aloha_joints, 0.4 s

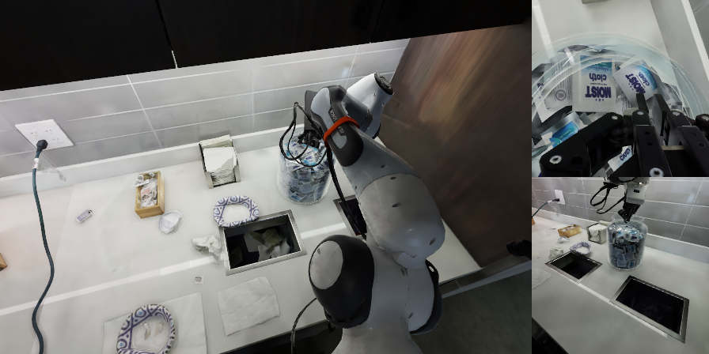R joints 125 -47 -135 -65 0 116 76, 754 -263 232, 38 40 -84, 92 -27 29, 12. Camera 143 -2 855, 60 -13 -79, -20 -98 0
[2.180, -0.819, -2.357, -1.136, 0.006, 2.023, 1.334, 0.14]

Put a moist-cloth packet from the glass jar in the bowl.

[2.188, -0.824, -2.329, -1.120, -0.119, 1.981, 1.024, 0.12]
